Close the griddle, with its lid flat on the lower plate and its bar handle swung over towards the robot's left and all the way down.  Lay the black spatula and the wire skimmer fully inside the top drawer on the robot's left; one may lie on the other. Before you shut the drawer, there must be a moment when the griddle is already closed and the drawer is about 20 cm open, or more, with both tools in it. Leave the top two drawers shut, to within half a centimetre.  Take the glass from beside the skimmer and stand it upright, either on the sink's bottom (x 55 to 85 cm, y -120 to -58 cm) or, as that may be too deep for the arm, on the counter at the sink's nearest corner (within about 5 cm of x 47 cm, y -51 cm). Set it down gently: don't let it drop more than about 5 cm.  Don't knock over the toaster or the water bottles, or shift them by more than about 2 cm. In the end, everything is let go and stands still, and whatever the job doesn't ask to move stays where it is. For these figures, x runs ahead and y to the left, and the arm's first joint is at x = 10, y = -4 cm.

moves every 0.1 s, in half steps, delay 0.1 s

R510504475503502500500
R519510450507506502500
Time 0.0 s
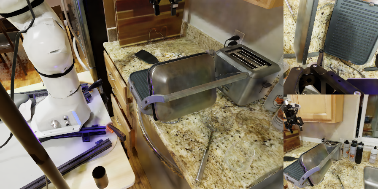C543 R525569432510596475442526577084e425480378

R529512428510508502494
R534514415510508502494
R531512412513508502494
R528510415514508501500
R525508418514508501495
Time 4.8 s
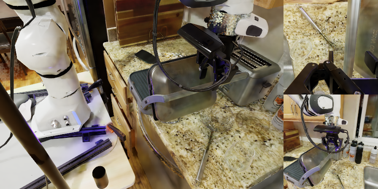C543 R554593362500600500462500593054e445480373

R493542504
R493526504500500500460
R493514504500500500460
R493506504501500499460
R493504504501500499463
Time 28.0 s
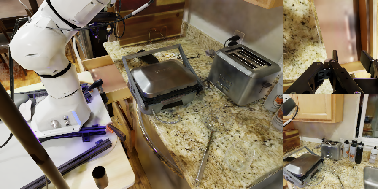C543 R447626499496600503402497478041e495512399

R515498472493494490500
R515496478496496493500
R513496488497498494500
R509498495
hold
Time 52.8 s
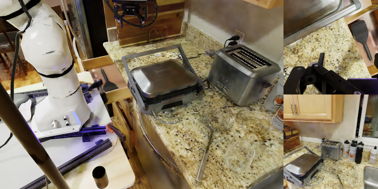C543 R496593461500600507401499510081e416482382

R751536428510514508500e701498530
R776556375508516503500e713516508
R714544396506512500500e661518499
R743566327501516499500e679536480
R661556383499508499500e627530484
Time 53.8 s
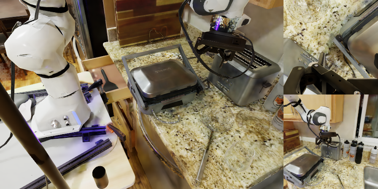C543 R574610404501599512407496536081e471488378

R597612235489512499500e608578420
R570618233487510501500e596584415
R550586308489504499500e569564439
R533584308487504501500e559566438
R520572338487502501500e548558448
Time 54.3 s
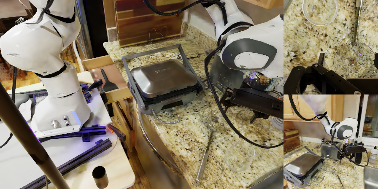C543 R587629352501600506412498547081e487500363

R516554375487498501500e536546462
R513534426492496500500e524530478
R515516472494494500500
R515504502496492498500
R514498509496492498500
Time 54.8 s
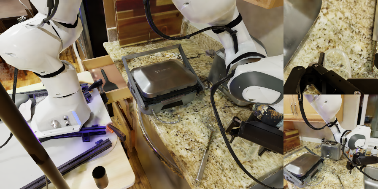C543 R587638332500600502414499551081e492507356

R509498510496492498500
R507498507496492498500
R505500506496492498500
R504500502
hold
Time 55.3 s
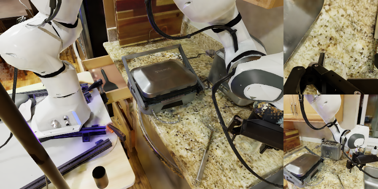C543 R589638334500600500412500548081e493507356

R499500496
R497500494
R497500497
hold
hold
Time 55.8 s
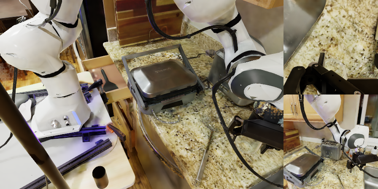C543 R589638333501600500412501547081e493507357

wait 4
R513500518
R531500534
R546500547500500500500
R558500555501500501500
R564502555
R561504552501500504500
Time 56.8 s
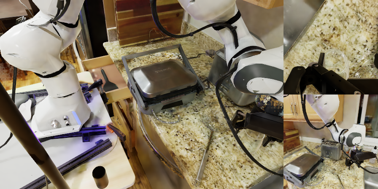C543 R593637339502600499411502545081e495508359

R561506549
R560506548
R548518538501502504500
R537528526501504504500
R522538512501504507500
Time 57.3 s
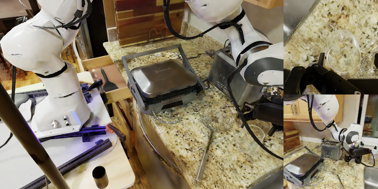C543 R604638349503600499410503543081e500514362

R514542503501504507500
R508544500501506504500
R507546499501506504500
R508538500500506503500
R513530499
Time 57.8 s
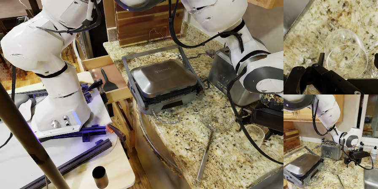C543 R604646350501600500410501543081e503519362

R514518498
R513510499
R513504499
R513500499
R513500499500504500460
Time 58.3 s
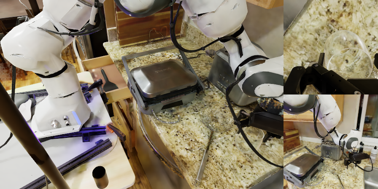C543 R605649350500600500410500543081e505521362

R513502499500504500460
R508502500500504500460
R504504502501502501460
R501504501501502501460
R500504503501500501460
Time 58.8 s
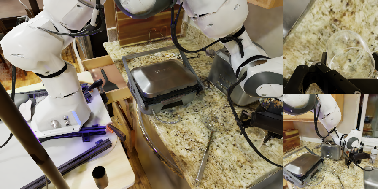C543 R606649350501600499410501544074e505522362

R497488503
R497472503
R496456501
R496440501
R493442501
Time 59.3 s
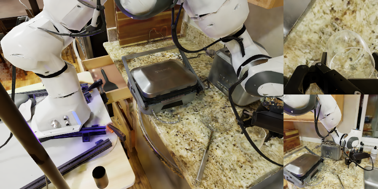C543 R607648350501600500410502544074e505522362

R489450499
R486460499
R484470501
R484474501
R484474501
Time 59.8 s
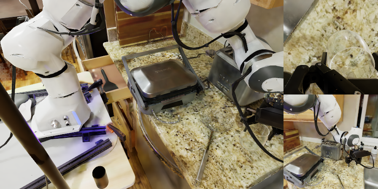C543 R608644350502600499410502544074e504521362

R484476501
R487480501
R487488501
R490496501
R494502503
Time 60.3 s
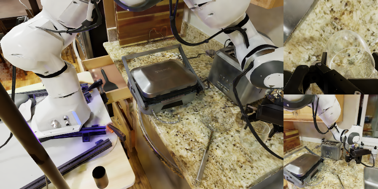C543 R607641350501600500410501544074e503519362

R499506501
R501506501
R506504500
R507502499
R507500499
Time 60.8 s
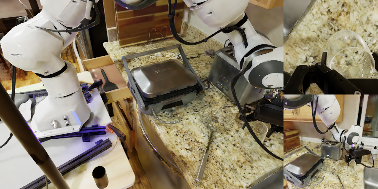C543 R605641350500600500410500544074e502518362

R507500499
R507500499
R507500499
R507500499
R507500499
R506502500
R506502500
R504502502
R503502500
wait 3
R483504478
R462502456
R445502437
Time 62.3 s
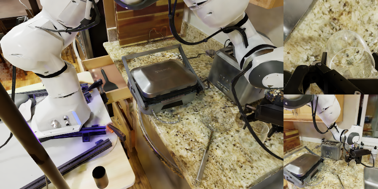C543 R606641349501600500410501544074e502517361

R427500426
R417492427
R412486431
R411482435
R411482438
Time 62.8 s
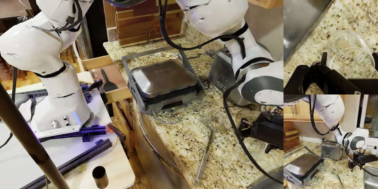C543 R597643335501600501410501544074e499515356

R409482439
R409484439
R409484439
R411484438
R412484439
